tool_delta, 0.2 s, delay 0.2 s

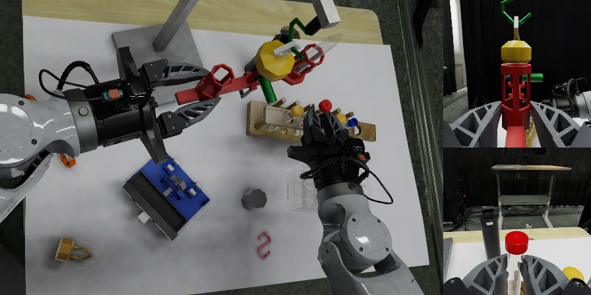R 488 784 304, -1 29 96, 100 0 1, 15. L 224 624 256, 93 0 37, 37 0 -93, 29. Camera 924, 35 90 26, 93 -37 0

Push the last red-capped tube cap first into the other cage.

R523502493500500500485 L500500500500500500471
